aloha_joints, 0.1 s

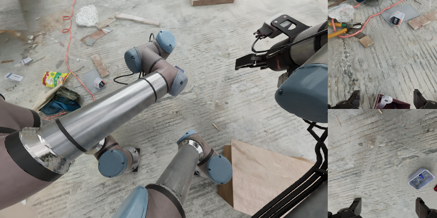R joints 45 -126 110 -95 -70 -41, 378 -298 429, 49 -1 -87, -2 100 -2, 87. L joints 49 -89 108 -94 -66 42, 472 150 207, 10 45 -89, 99 5 13, 88. Camera 79 -3 754, 34 4 -94, 5 -100 -2
[0.848, -1.554, 1.882, -1.645, -1.146, 0.732, 1.00, 0.794, -2.206, 1.919, -1.662, -1.225, -0.721, 1.00]

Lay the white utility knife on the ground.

[0.777, -1.444, 1.866, -1.622, -1.100, 0.901, 1.00, 0.794, -2.206, 1.919, -1.662, -1.225, -0.721, 1.00]
